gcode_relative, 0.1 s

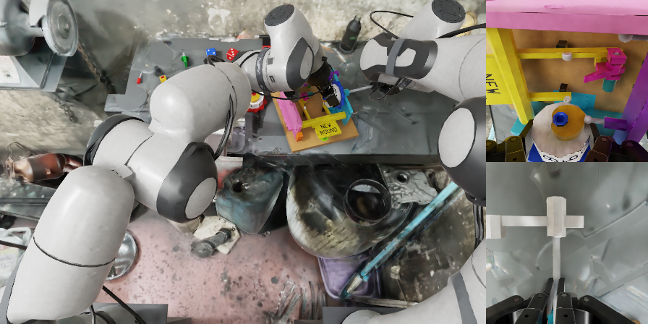R 685 -391 84, 19 2 -98, -94 -28 -19, 8. L 646 -255 79, 0 -52 -86, 95 28 -17, 63. Camera 72 -2 922, 39 0 -92, 2 -100 1

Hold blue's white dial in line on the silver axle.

T1 G91 G1 X0.2 Y-0.7 Z0.1 A0.0 B0.0 C0.0 S0.0
T2 G91 G1 X0.2 Y-0.3 Z-0.2 A0.1 B0.1 C-0.1 S22.3
